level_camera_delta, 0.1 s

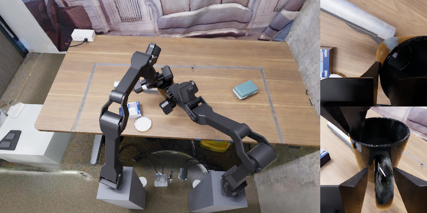R 52 757 527, -37 51 78, 80 -26 54, 38. L -27 754 562, 20 96 21, 92 -26 29, 4. Camera 903, -1 86 51, 100 1 0

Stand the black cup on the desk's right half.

R499499502500500500501 L500500500500500500496
